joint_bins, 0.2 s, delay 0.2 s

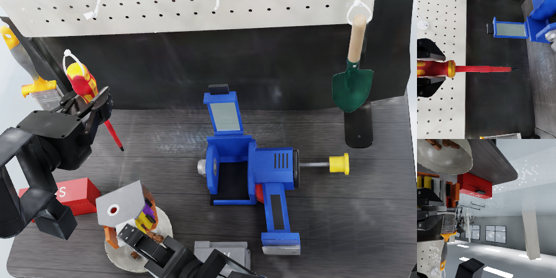R joints -51 -28 114 -91 28 20 -29, 387 89 160, 48 86 -17, 8 15 99, 7. L joints -54 54 -85 -115 -104 1 -49, 537 122 315, 91 -21 -35, 21 98 -4, 24. Camera 154 -200 856, 49 23 -84, 12 -97 -19

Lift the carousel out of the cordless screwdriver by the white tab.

128 128 128 128 128 128 128 0 124 110 131 150 132 125 118 0
